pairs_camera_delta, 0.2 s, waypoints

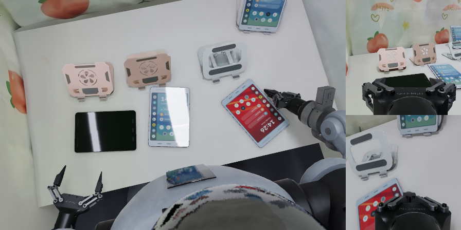R 314 -83 1026, -42 -41 81, 91 -16 39, 0. L -250 150 852, 15 -85 51, 99 16 -3, 102. Camera 1005, 0 -18 -98

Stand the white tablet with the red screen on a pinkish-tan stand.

R: position x=-16 y=+9 z=-1 rotation rx=-0.6 ry=-0.7 rz=+1.1 | L: position x=+0 y=+0 z=+0
